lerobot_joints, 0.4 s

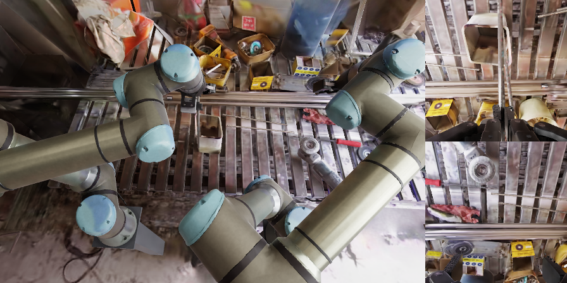R joints 44 -127 110 -96 -70 -42, 374 -397 426, 48 0 -88, 0 100 0, 87. L joints 20 -108 105 -102 -64 -64, 381 26 389, 49 -5 -87, 4 100 -4, 7. Camera -155 -41 1014, 49 1 -87, 5 -100 1
{"right_j1.pos": 43.8, "right_j2.pos": -126.7, "right_j3.pos": 110.3, "right_j4.pos": -95.6, "right_j5.pos": -70.5, "right_j6.pos": -41.5, "right_grip.pos": 99, "left_j1.pos": 20.0, "left_j2.pos": -107.9, "left_j3.pos": 105.1, "left_j4.pos": -102.1, "left_j5.pos": -63.8, "left_j6.pos": -63.8, "left_grip.pos": 8}

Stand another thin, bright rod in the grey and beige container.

{"right_j1.pos": 43.8, "right_j2.pos": -126.7, "right_j3.pos": 110.3, "right_j4.pos": -95.6, "right_j5.pos": -70.5, "right_j6.pos": -41.5, "right_grip.pos": 100, "left_j1.pos": 17.4, "left_j2.pos": -108.3, "left_j3.pos": 105.7, "left_j4.pos": -101.7, "left_j5.pos": -61.8, "left_j6.pos": -69.2, "left_grip.pos": 0}
